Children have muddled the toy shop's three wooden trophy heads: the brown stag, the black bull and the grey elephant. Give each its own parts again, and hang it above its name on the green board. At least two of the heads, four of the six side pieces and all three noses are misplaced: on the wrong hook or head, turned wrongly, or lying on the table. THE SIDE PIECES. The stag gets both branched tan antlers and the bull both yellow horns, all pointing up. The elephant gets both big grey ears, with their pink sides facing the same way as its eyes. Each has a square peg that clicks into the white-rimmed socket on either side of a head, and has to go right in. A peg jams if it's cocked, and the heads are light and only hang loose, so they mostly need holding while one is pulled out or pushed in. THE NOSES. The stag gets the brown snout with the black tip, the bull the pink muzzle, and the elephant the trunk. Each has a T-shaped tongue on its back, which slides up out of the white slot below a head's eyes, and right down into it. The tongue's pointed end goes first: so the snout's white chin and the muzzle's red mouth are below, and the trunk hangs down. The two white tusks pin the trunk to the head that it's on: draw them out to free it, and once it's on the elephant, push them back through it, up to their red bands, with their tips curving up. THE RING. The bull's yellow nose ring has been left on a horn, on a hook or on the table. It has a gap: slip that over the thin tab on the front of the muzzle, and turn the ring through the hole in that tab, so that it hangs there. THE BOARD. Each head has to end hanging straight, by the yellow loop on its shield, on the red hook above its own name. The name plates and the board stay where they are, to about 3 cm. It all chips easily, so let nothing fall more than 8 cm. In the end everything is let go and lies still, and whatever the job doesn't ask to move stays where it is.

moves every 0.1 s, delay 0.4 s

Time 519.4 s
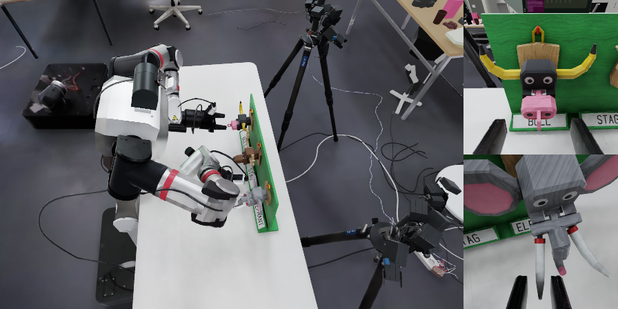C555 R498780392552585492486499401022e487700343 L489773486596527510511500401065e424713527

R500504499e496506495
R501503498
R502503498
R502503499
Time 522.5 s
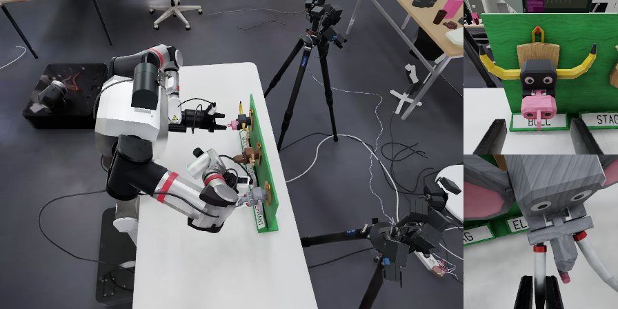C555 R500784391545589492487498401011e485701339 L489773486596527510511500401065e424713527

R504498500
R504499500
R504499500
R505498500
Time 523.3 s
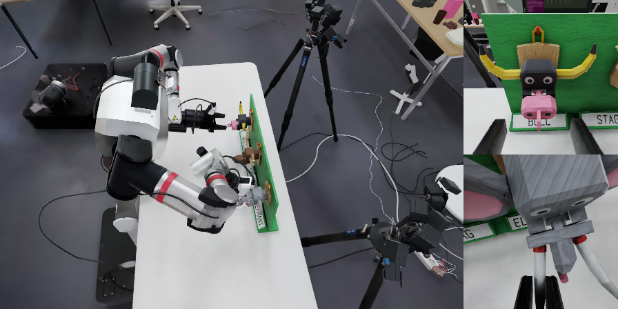C555 R500784391542591494488498401011e486699338 L489773486596527510511500401065e424713527

R504498499
R504498499
R504498499
R504498499
R504498499
R503500499499500496490
R502502499498499494490
R501503499498498493490
R500503499499499493490
R500502498499500496514
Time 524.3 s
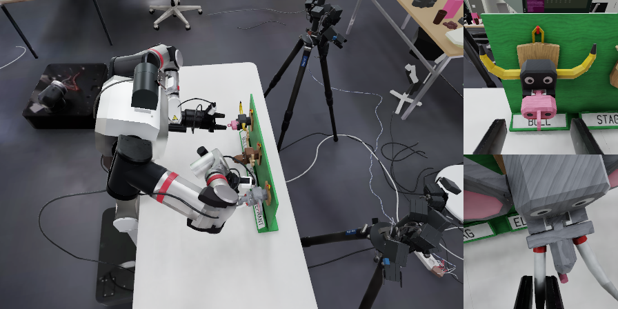C555 R500784391542591494488499401011e486699338 L489773486596527510511500401065e424713527

R500501498499500499510
R499500499500500500506
hold
hold
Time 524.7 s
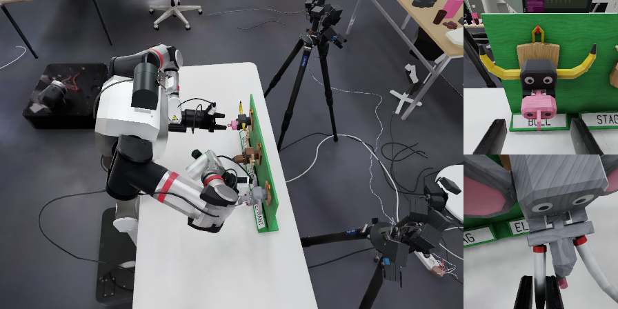C555 R501785391550586493490498401012e485702339 L489773486596527510511500401065e424713527

R498500501
R493491501
R488481502
R488476504
R488475504
R493485502
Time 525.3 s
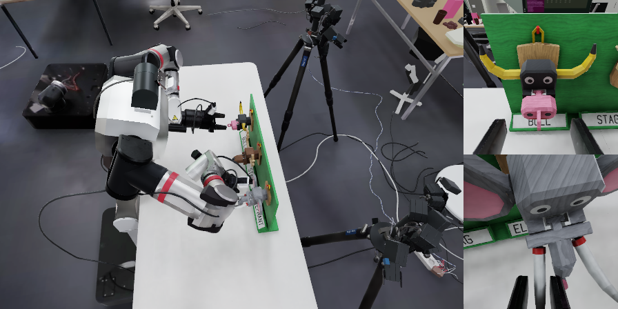C555 R500784391550586492490497401020e485702339 L489773486596527510511500401065e424713527

R499495502
hold
hold
hold
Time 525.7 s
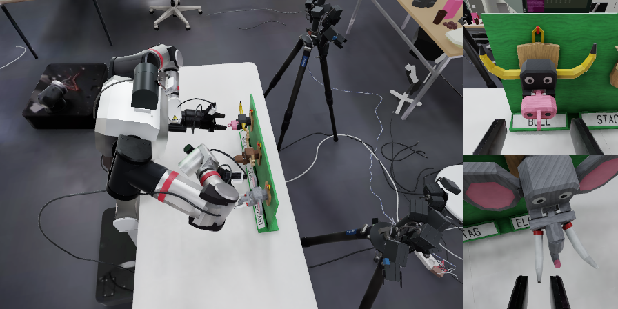C555 R495776391550586492490497401020e486700340 L489773486596527510511500401065e424713527

hold
L500491500
L500483500
L501479501500500500496
L502478500
L502487500
L501496500
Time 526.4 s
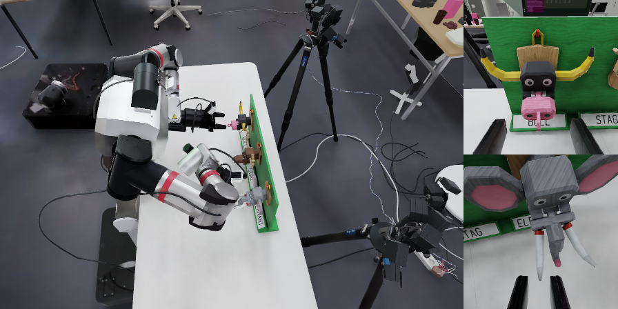C555 R495775392550586493490497401020e486700340 L489771486596527510510500401065e424712528

hold
hold
L501502500499499500500e501502499
L501509498495497502500e502506496
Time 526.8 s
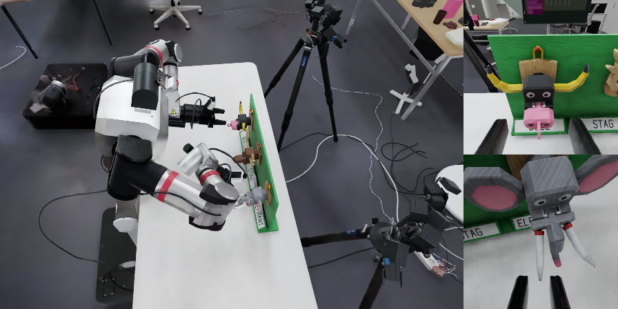C555 R495775392550586493490497401020e486700340 L489765486596527510510500401062e424708530

L500519494490494505500e503512493
L499528490486491507500e505518488
L497535485483489509500e506523484
L494541480480486510500e507526480
L491545474477484511500e507529476
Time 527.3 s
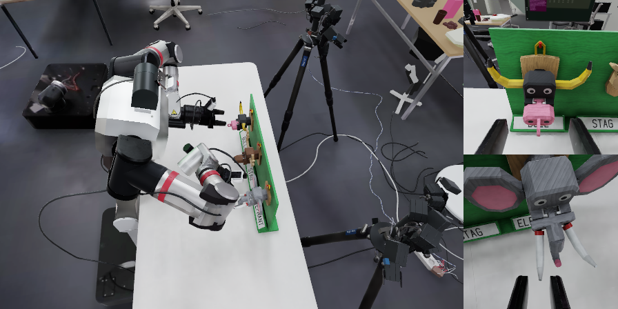C555 R495775392550586493490497401020e486700340 L488768485595530512514496401062e424710529

L487547467476482513500e507529472
L482547461475480515500e508529468
L478545454475478516500e507528464
L473542448476477516500e506527461
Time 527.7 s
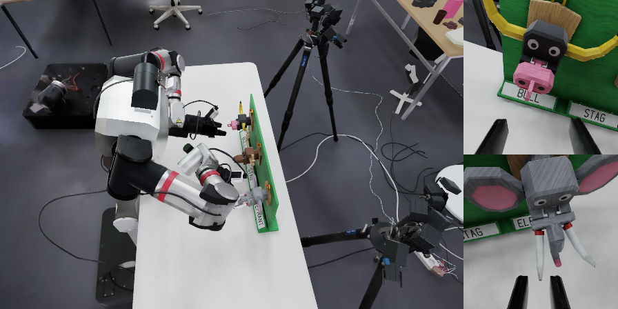C555 R495775392550586493490497401020e486700340 L486784479586548519535473410062e426719522

L469536442477476517500e506524459
L465529439479476518500e505521459
L463522437480477518500e504517459
L462515437483479519500e503514461
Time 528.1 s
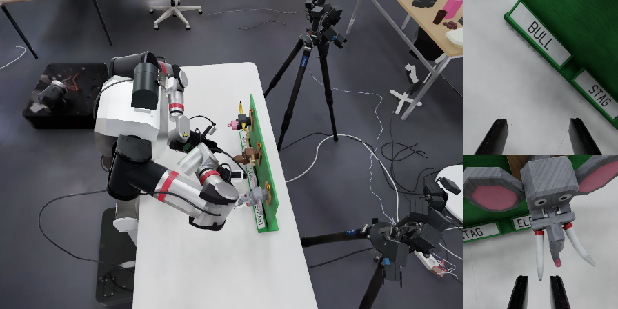C555 R495775392550586493490497401020e486700340 L476804462565574520568457440062e429731508

L463508440485481518500e502511462
L465502445488482516500e502508466
L468498452491485515500e501505470
L475495460493488513500e501503475
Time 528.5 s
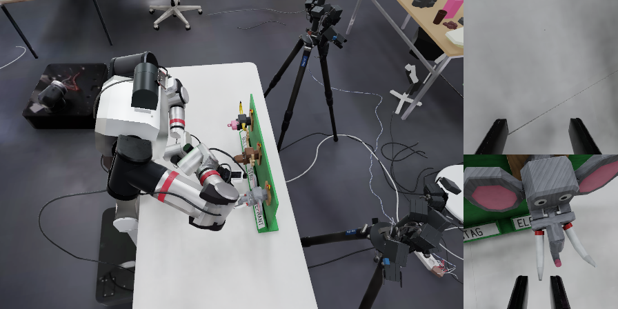C555 R495775392550586493490497401020e486700340 L460816437534593513593468482062e430740491

L482495471495492509500e500502483
L490496483497495505500e500501490
L496498494499498502500e500500497
hold
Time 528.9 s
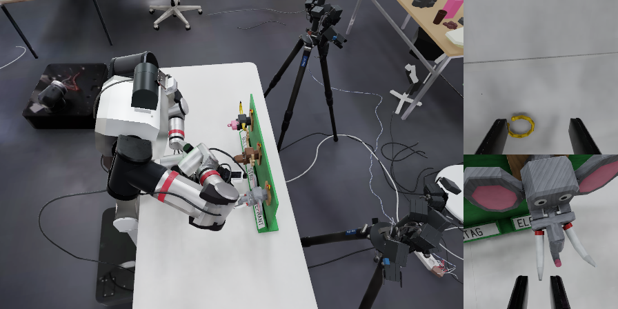C555 R495775392550586493490497401020e486700340 L444817416509600503599491510062e430743478

hold
hold
hold
L500503500500498501495
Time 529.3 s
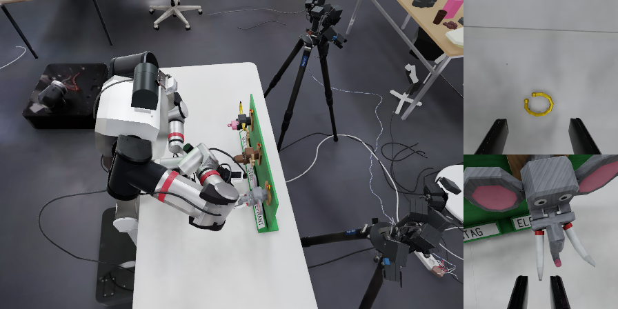C555 R495775392550586493490497401020e486700340 L440816410502600500599498516062e430743474

L500507501500496501495
L500508502500495501500
L499507501500497501500
L500506500
L500506499
L499506500e506498500
L499504500e507498501
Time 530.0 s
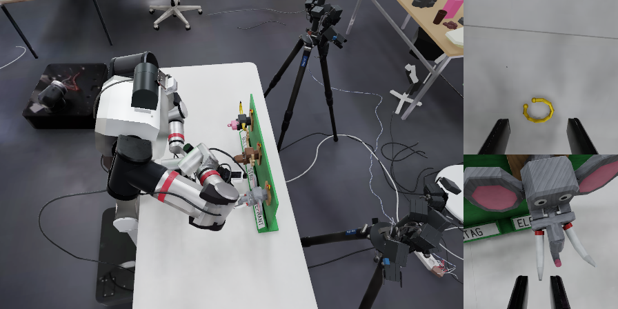C555 R495775392550586493490497401020e486700340 L441818411500600500598500520058e430744474

L501503501
L500504500
L500504500
L500503500
